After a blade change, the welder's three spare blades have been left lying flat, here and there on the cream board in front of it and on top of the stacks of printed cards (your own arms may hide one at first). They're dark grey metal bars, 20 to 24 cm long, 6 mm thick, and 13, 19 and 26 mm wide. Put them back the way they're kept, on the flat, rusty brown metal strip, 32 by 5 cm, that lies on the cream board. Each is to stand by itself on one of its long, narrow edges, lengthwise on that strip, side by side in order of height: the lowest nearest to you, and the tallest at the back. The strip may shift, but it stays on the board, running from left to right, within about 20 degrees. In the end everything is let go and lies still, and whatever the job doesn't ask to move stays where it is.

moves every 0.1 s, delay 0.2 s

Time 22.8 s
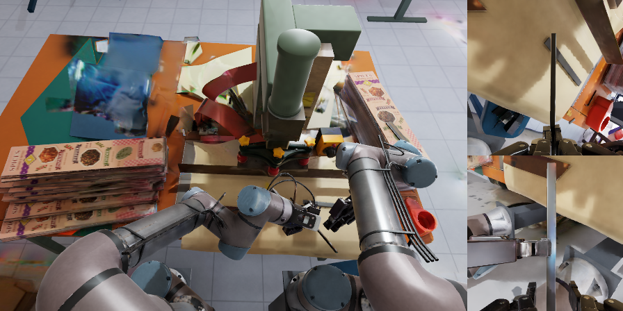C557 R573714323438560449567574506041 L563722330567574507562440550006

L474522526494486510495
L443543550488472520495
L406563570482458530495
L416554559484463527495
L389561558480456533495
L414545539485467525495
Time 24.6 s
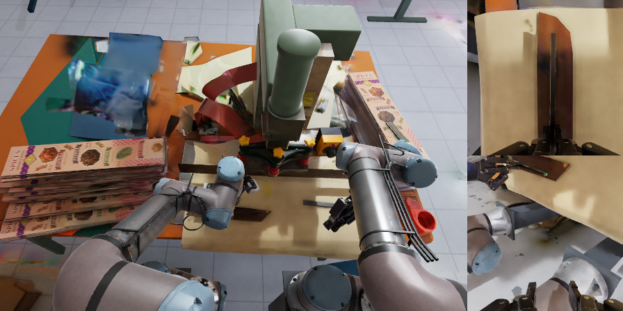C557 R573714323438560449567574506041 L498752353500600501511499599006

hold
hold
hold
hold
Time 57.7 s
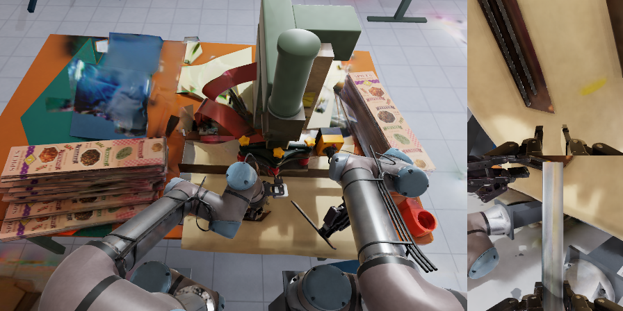C557 R569719320438560449567574506026 L532736350536593512546472584023

L571447436515535475500
L549461451511526482500
L529475468507516489500
L515487482504509494500
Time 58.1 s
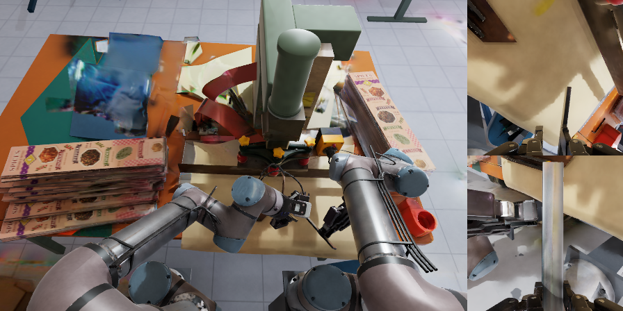C557 R569719320438560449567574506026 L555723336560579509560448560023

L507494490502504497500
L503497495
L501499497
L500500498
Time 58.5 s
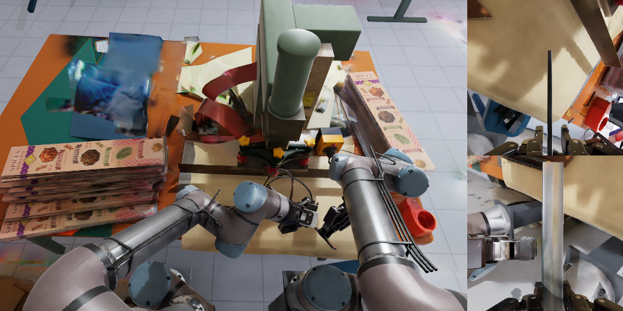C557 R569719320438560449567574506026 L560718331566575506562441551023

hold
hold
hold
hold
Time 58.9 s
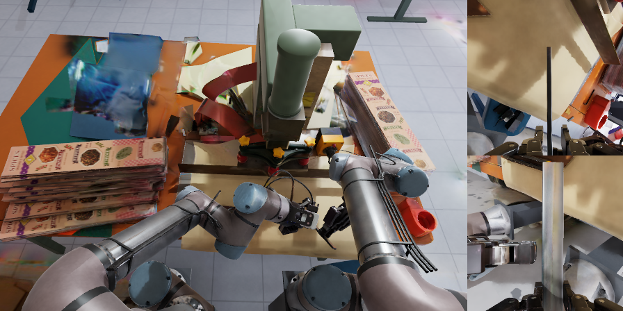C557 R569719320438560449567574506026 L561718330567574506562440551023

hold
L501502500
L501503500
L502504500
L502504499
L502504499
L502504499
L502504499
L502503499
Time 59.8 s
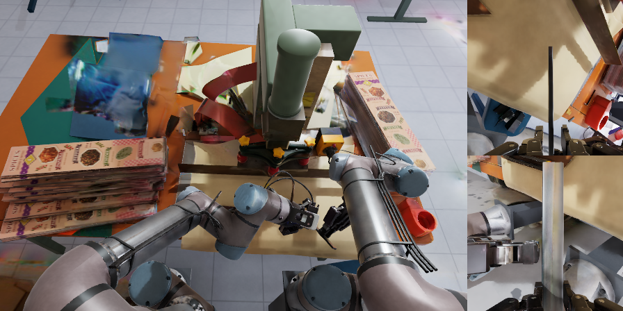C557 R569719320438560449567574506026 L561719330567574506562440551023

L502503500
L503503500
L503504500
L502503500
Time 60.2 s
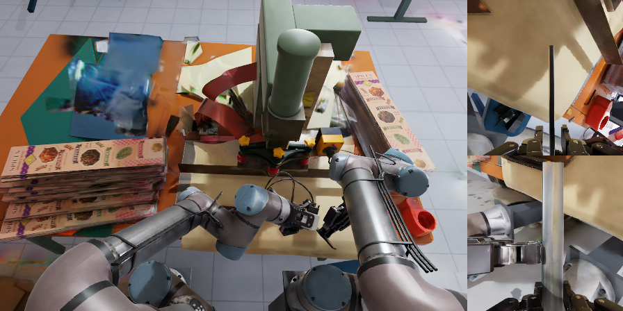C557 R569719320438560449567574506026 L561719330567574506562440551023

L502503500
L502502500
L502502500
L502502500499500500478
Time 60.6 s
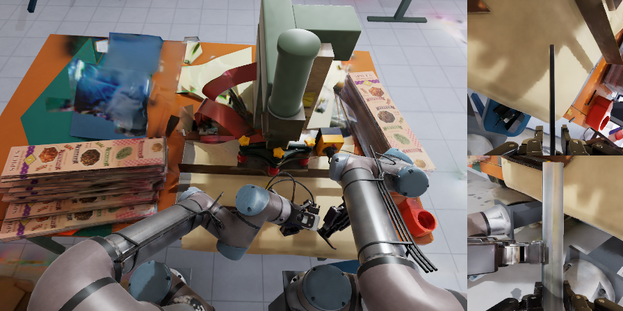C557 R569719320438560449567574506026 L562720330567574506562440551023

L501501500499500500478
L501500500500500500478
hold
L501500501500500500491
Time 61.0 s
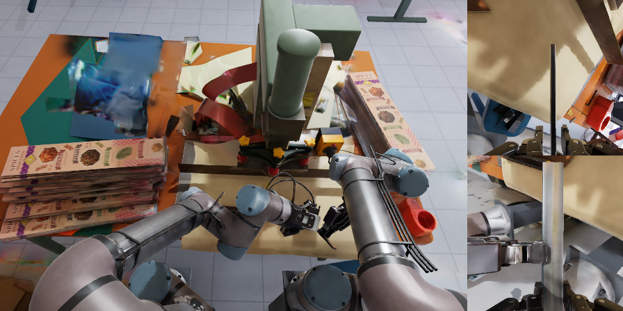C557 R569719320438560449567574506026 L562721330567574506562440551016

L500500501500500500495
L500500500500500500495
L500500500500500500495
R500500500500500500524
R500500500500500500524
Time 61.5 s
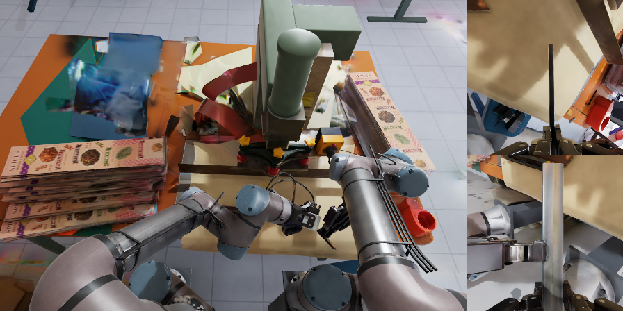C557 R569719320438560449567574506026 L562721330567574506562440551006

R502498502500500500524
R504496503500500500524
R507493506500500500520
R510491508
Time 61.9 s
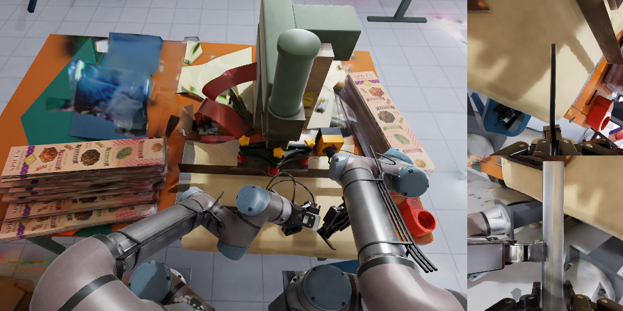C557 R569719320438559449567574506038 L562721330567574506562440551006

R512489510
R514488511
R511490508
R508493506
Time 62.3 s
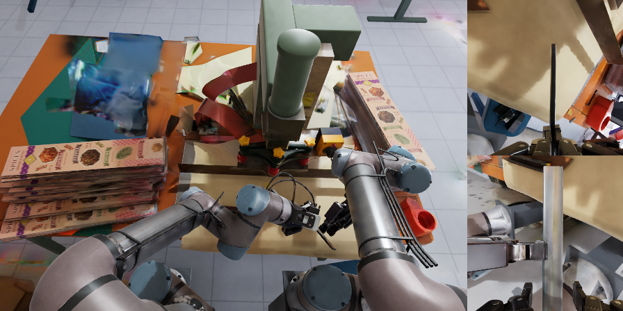C557 R571717321438559449567574506050 L562721330567574506562440551006

R505496503
R503498502
R502499501
hold
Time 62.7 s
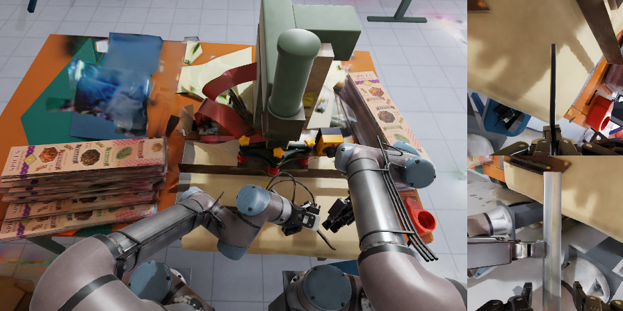C557 R573715323438559449567574506050 L562721330567574506562440551006

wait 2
L495505507499497502495
L480517524495489508495
L456533547490477516495
L427550568485464526495
L396561580481454534495
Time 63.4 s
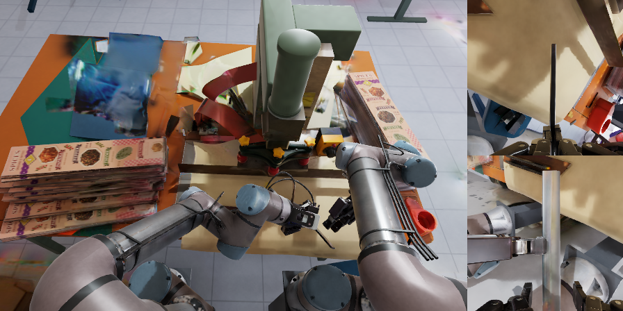C557 R573715323438560449567574506050 L561722332565576507562443554006

L410550564484461528495
L391551559482458532495
L380547548481456533495
L402535534485465527495
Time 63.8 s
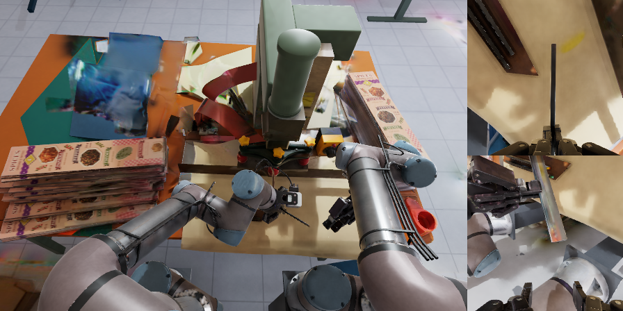C557 R573715323438560449567574506050 L540735348542590512551465579006

L396531526484465528495
L404524516486469525495
L419518510488474521495
L442511505491482515495
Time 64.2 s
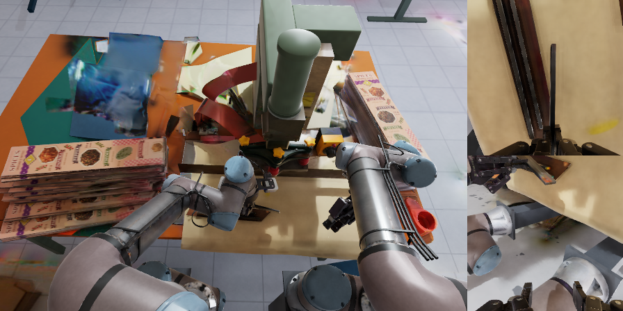C557 R573715323438560449567574506050 L515744356516598508528488595006

L464506502495489509495
L481503501497494505495
L490501501499497503495
L495501501
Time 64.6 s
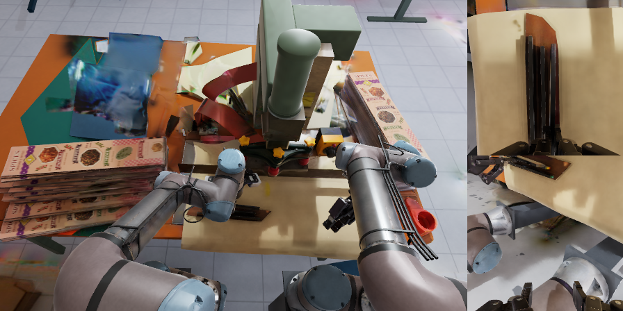C557 R573715323438560449567574506050 L499748357502600501512499599006

L498500501
hold
hold
hold
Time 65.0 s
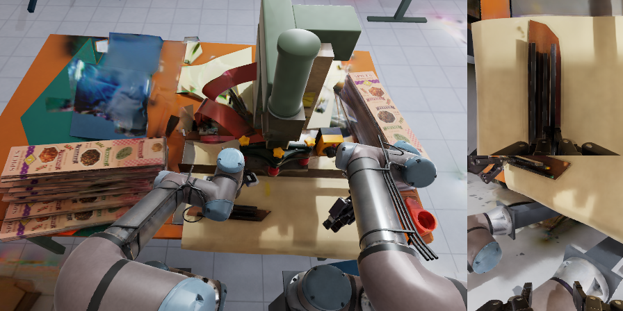C557 R573715323438560449567574506050 L497748357500600500510500599006

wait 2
L501506502
L501511503
L501516505
L501520505
L500518504
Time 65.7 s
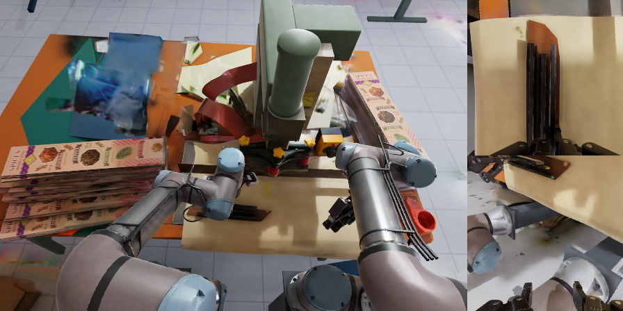C557 R573715323438560449567574506050 L497749358500600500510500599006

L500515503
L500511502
L500508500
L499506500
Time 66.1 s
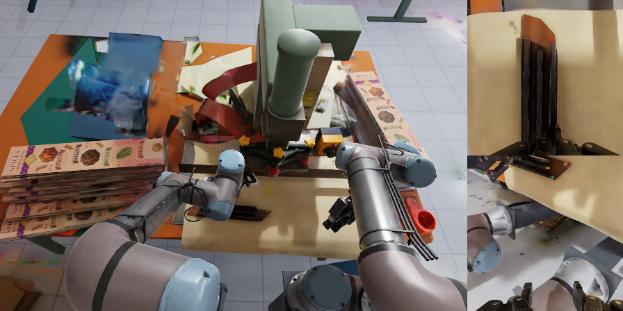C557 R573715323438560449567574506050 L497753359500600500510500599006

L499504499
L499503499499500500514
L499503499499500500507
L500502499500500500507
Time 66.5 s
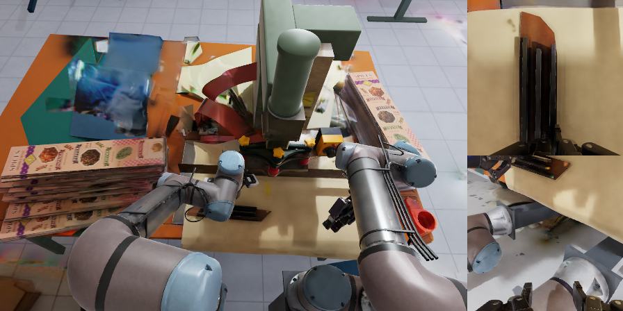C557 R573715323438560449567574506050 L497755360500600500510500599006

L500501499500500500507
L500501500
hold
L500499500
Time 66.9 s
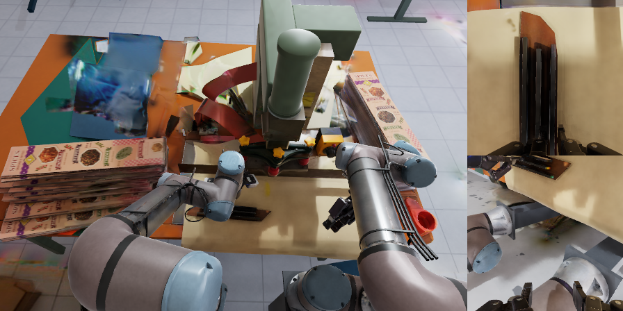C557 R573715323438560449567574506050 L497755360500600500510500599013

L500497500
L500493500
L500489500
L500485500500500500538
L500482501500500500538
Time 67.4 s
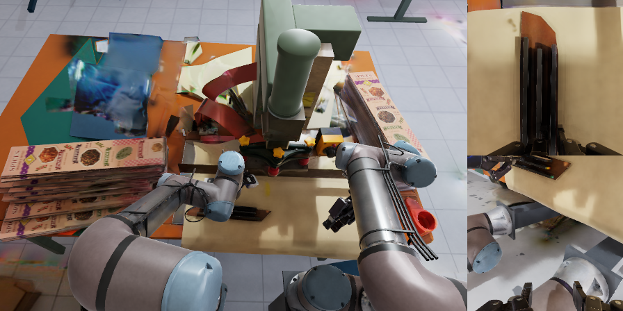C557 R573715323438560449567574506050 L497755359500600500510500599013

L500480501500500500538
L500479501500500500538
L500478501500500499524
L500478501500500499509
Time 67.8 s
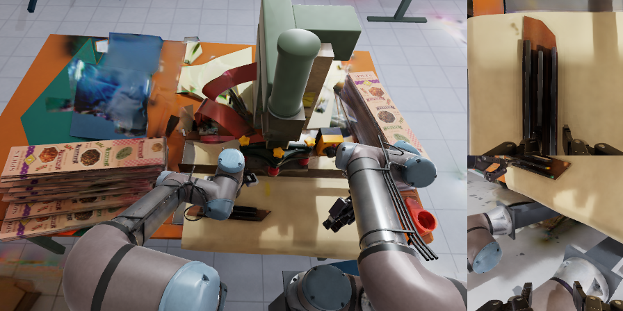C557 R573715323438560449567574506050 L497752359499600500510500599026

L500478501
L500478501
L500478501
L500478501
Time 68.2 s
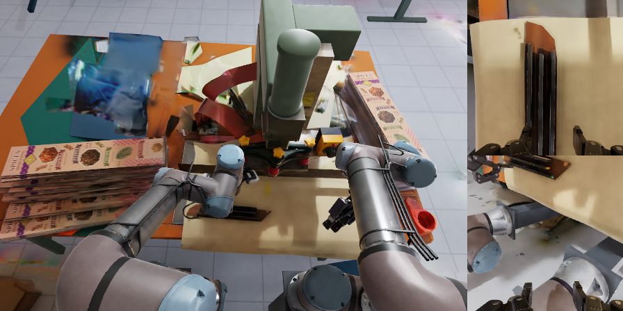C557 R573715323438560449567574506050 L497746359500600499510501599050

L500478501
L500478501
L500483501
L500487501
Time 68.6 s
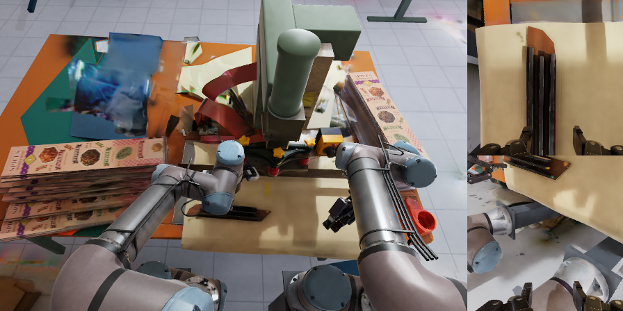C557 R573715323438560449567574506050 L497742359500600499510501599050

L500492501
L501495501
L501497501
L501497501
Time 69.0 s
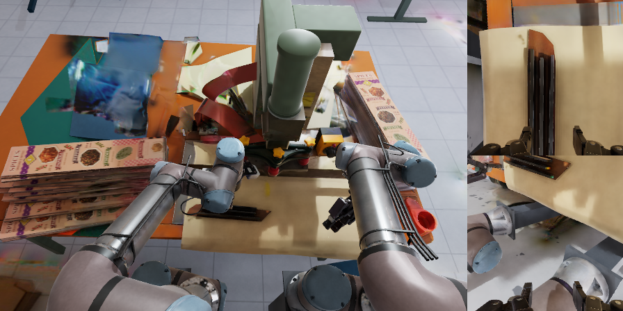C557 R573715323438560449567574506050 L497738359500600499510501599050

L500498501
hold
hold
hold
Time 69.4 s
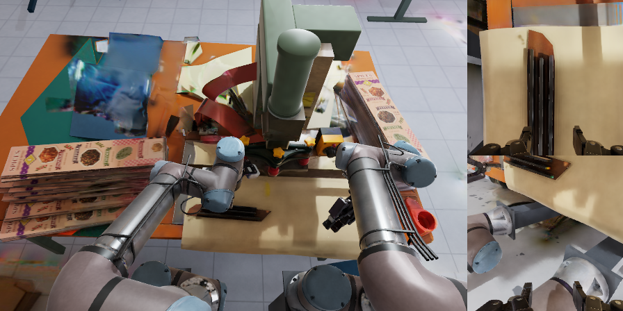C557 R573715323438560449567574506050 L497738359500600500510500599050

hold
hold
hold
hold
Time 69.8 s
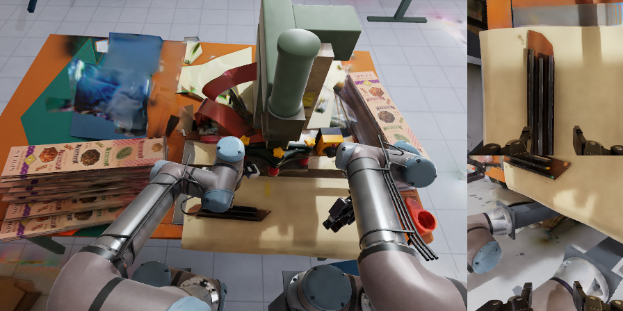C557 R573715323438560449567574506050 L497738359500600500510500599050

hold
hold
hold
hold
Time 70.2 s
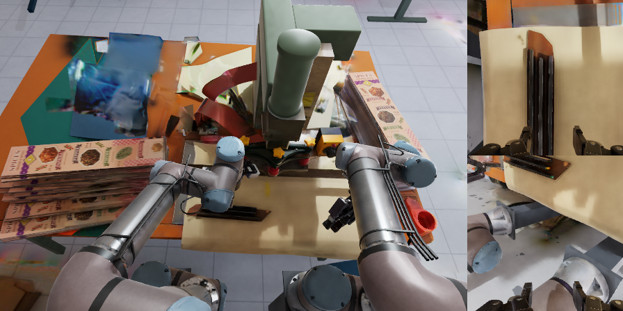C557 R573715323438560449567574506050 L497738360500600500510500599050

hold
hold
hold
hold
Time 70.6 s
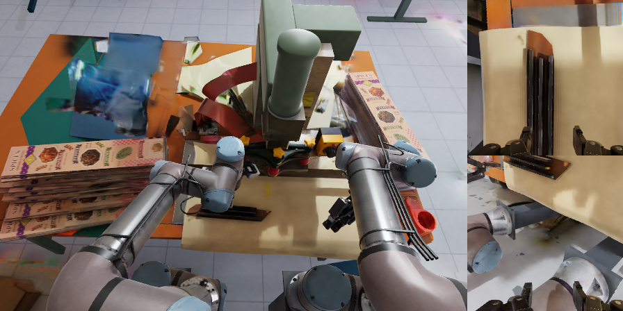C557 R573715323438560449567574506050 L497738360500600500510500599050

done
